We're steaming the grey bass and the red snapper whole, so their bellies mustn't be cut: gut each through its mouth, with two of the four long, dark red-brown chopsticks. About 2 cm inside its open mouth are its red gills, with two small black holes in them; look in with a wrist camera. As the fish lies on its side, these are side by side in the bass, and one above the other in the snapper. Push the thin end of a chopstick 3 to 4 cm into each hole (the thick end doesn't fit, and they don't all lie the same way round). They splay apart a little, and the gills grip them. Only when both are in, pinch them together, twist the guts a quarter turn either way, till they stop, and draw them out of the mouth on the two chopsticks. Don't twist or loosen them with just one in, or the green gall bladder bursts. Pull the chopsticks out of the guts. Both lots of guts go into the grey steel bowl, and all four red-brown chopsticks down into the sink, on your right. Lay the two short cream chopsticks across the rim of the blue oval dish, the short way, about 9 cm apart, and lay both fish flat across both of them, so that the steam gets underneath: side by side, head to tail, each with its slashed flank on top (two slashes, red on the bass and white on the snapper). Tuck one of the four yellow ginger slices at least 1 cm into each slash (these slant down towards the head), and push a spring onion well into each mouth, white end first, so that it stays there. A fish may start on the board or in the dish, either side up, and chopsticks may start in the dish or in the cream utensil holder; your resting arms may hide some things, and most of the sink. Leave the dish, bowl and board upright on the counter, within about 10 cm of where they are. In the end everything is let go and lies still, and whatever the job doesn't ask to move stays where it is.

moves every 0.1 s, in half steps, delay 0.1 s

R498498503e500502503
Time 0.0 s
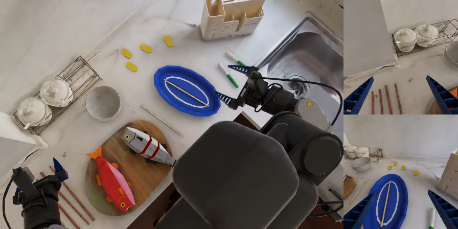C578 R544726331418529549551499586101e618686235 L395722255458557570587504549101e470716179

R490488510501502506500e500506507
R480474523505504514500e501512516
R469464534506506519500e502520524
R462458544505508524500e502526534
R457448550504508528500e500530543
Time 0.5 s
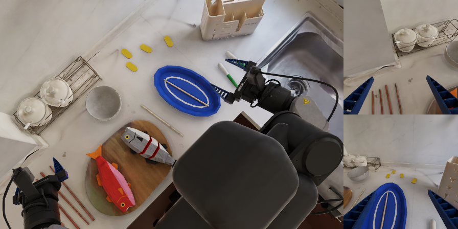C578 R539719338418517554555503583101e618690240 L395722255458557570587504549101e470716179

R454444555503510530500e498534549
R452442561500512533500e495538556
R449444564496512535500e492540564
R448452566492510534500e489540572
R442460564486510532500e484538578
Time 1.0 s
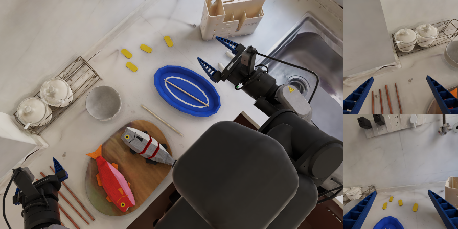C578 R528705354423495564561523576101e617698254 L395722255458557570587504549101e470716179

R436472562481508528500e480536583
R426484555476506522500e476532589
R420500547471502516500e472526594
R408512533467498510500e465522596
R399526522465494504500e460516597
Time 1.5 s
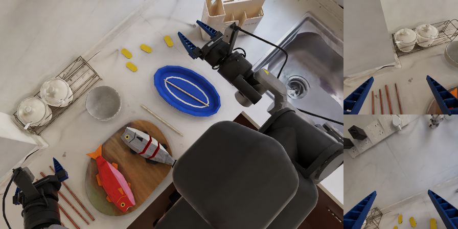C578 R510704368428499570560551562101e611705276 L395722255458557570587504549101e470716179

R393534502466488495500e457508598
R394544485466484485500e454498598
R397550468467480478500e452490597
R407552450469476472500e449482594
R422554437472472464500e450474590
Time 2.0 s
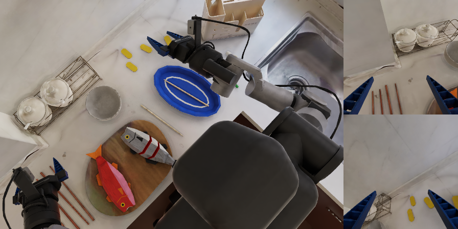C578 R485718363422532554561561551101e600704300 L395722255458557570587504549101e470716179

R443552430477470458500e449466584
R467548428480468453500e450460580
R490544427484466451500e453454572
R513536432489468452500e458450566
R534530441490468450500e461446558
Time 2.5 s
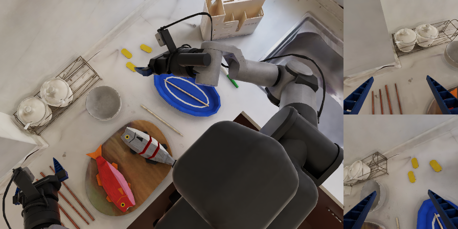C578 R480732343435572523568543559101e588695319 L395722255458557570587504549101e470716179

R551520448493468450500e463444552
R563508460497472450500e468444546
R571500468498474453500e471446538
R574490478498474456500e478448533
R575484486498478459500e481450528
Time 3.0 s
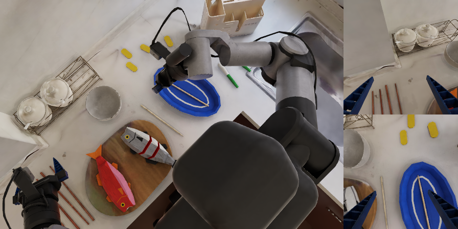C578 R497735331470595504564516575101e581682330 L395722255458557570587504549101e470716179

R572478491499480464500e485454524
R565476496498482469500e490460517
R556476499499486474500e492466514
R546478499500490480500e493472510
R533484500501494486500e495480506
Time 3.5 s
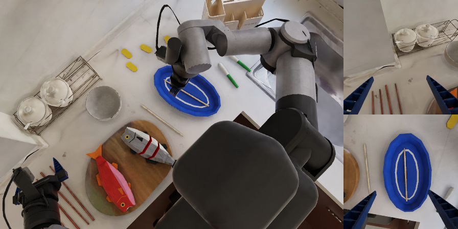C578 R514730329496600500554502584101e578673335 L395722255458557570587504549101e470716179

R517490500500496490500e496488505
R507496500e499496502
hold
hold
hold
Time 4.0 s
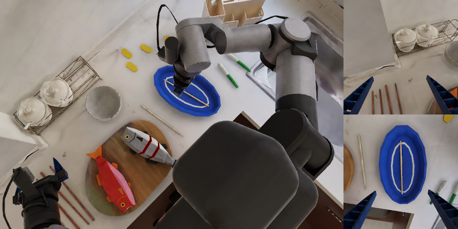C578 R516729329501600500553500585101e577673335 L395722255458557570587504549101e470716179

hold
R493538502499502502500e504516495
R488626506e507552480
R504696498e511580466
R522672487496498495500e512570467
R521582486496498495500e508532483
R506520495
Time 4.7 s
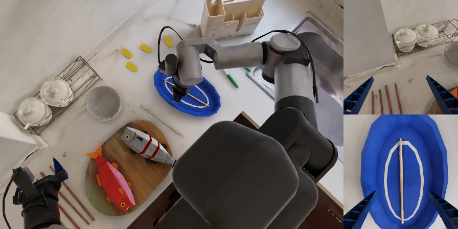C578 R516760329500600500553500585101e578683331 L395722255458557570587504549101e470716179

hold
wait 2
R500504500
R500504500
R500506500
R500506500
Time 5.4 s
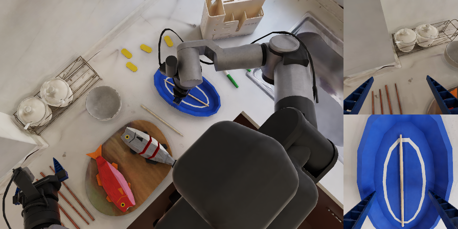C578 R515761329500600500553500585101e578683330 L395722255458557570587504549101e470716179

R503506500
R503508500
R503508500
R501506498
R501506498
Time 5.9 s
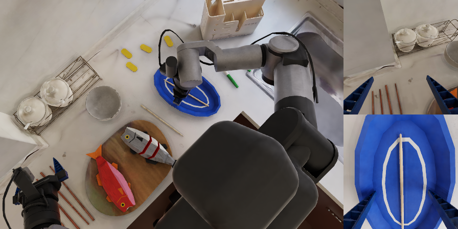C578 R516762329500600500553500585101e578684330 L395722255458557570587504549101e470716179

R500506500
R502508501
R502508501
R501506498
R501506498
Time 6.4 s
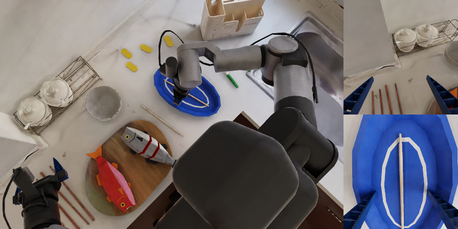C578 R516764330500600500553500585101e578684330 L395722255458557570587504549101e470716179

R500500500
hold
R500498500
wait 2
R500498500
R500496500500500500494
R500498500500500500494
R500498500500500500488
R500500500500500500488
R500500500500500500488
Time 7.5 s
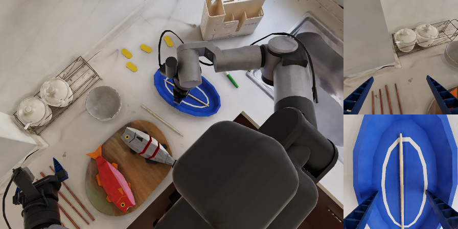C578 R516763329500600500552500585087e578684330 L395722255458557570587504549101e470716179

R500500500500500500488
R500500500500500500488
R500500500500500500488
R500500500500500500488
R500500500500500500488
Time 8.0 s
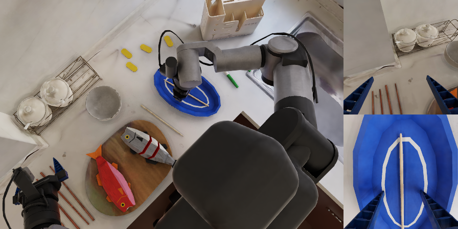C578 R516763329500600500552500585067e578684330 L395722255458557570587504549101e470716179

R500500500500500500488
R500500500500500500488
R500500500500500500488
R500500500500500500488
R500500500500500500488
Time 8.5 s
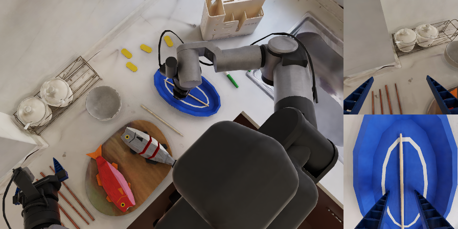C578 R515763329500600500552500585043e578684330 L395722255458557570587504549101e470716179

R500500500500500500488
R500500500500500500488
R500500500500500500488
R500500500500500500488
R500500500500500500488
